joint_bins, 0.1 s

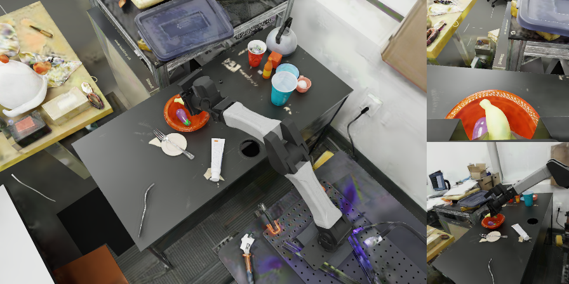R joints 2 146 120 -6 -2 -2, 666 32 80, 84 7 -53, 9 -100 0, 26. Camera 100 398 1071, 35 -30 -89, -64 -77 1

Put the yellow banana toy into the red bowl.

128 128 129 127 128 128 68
